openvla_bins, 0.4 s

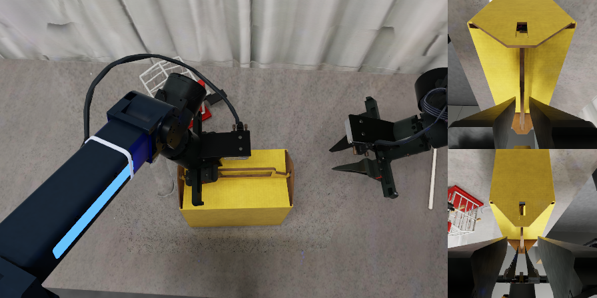R 203 17 623, -69 29 66, 2 92 -38, 33. L -13 38 664, 45 34 83, -2 -92 39, 17. Camera 873, -2 -39 -92

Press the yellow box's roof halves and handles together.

111 136 147 127 127 129 42 96 118 114 129 149 119 4
